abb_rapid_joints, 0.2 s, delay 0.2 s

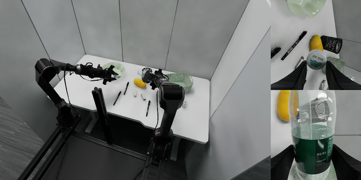R joints 18 93 -51 -33 0 -38, 414 -161 168, 73 28 -62, 67 -14 73, 60. L joints -29 84 -42 8 0 -95, 346 109 169, 67 -39 -64, 56 -30 77, 31. Camera -412 -293 945, 64 21 -74, 32 -95 0
T_ROB_R: MoveAbsJ [18.1,93.0,-50.5,-33.4,-0.3,-38.4], vmax, fine, tool0;
T_ROB_R: g_MoveTo 60.0;
T_ROB_L: MoveAbsJ [-29.3,84.3,-41.9,8.0,-0.4,-94.6], vmax, fine, tool0;
T_ROB_L: g_MoveTo 31.0;

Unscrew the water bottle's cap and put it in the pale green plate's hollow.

T_ROB_R: MoveAbsJ [17.9,96.4,-57.7,-37.9,12.8,-29.7], vmax, fine, tool0;
T_ROB_R: g_MoveTo 44.8;
T_ROB_L: MoveAbsJ [-22.0,93.1,-54.2,-1.5,12.1,-75.5], vmax, fine, tool0;
T_ROB_L: g_MoveTo 27.1;
